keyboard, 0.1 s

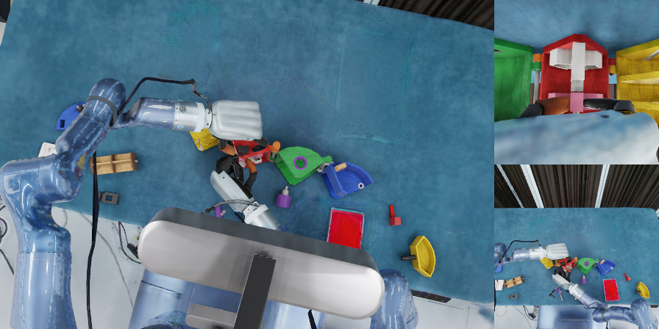R -10 1018 207, 36 42 83, -92 3 38, 14, tips 4 103 105, -8 118 132, -13 79 74, -29 85 66, -47 88 59. L -9 946 209, 6 88 -46, 100 -3 9, 36, tips -1 99 117, 14 133 135, 23 76 92, 36 81 76, 55 87 71. Camera 1103, 0 98 18, 100 0 0

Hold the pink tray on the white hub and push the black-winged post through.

R> x14 L> s1 i5 j1 z7
